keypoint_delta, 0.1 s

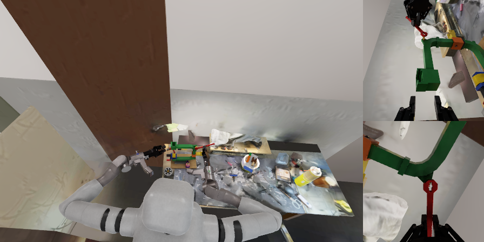R 177 931 570, -4 -8 100, -45 -89 -9, 10. L -99 942 563, 89 10 45, -4 99 -13, 32. Camera 1193, 2 76 65, 100 -2 0

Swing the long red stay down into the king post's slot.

R500504501495488500504505501 L500500500500500500500500500
